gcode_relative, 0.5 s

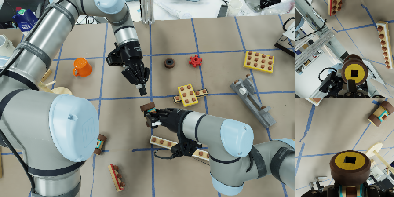R 403 -3 188, 44 65 -62, -43 76 49, 32. L 469 21 225, -90 -26 -35, 44 -57 -70, 0. Camera 177 -20 802, 42 4 -91, -2 -100 -5

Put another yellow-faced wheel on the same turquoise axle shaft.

T1 G91 G1 X20.9 Y-19.8 Z-46.2 A-14.8 B-2.4 C15.3 S0.7
T2 G91 G1 X0.0 Y0.0 Z0.0 A0.0 B0.0 C0.0 S0.3
